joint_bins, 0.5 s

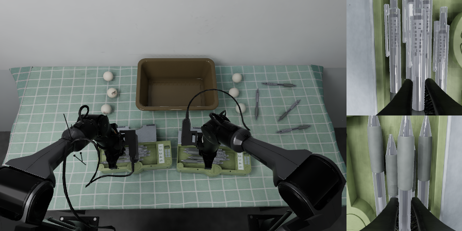R joints 37 100 -58 0 51 -45, 242 -111 64, -2 -1 -100, 99 -10 -2, 10. L joints -17 98 -49 -17 46 78, 248 170 65, 0 -20 -98, -100 -8 1, 10. Camera 4 12 871, 42 -2 -91, -2 -100 1

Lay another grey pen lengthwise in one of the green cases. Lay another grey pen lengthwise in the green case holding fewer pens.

128 128 128 128 128 128 0 128 128 128 127 128 128 0
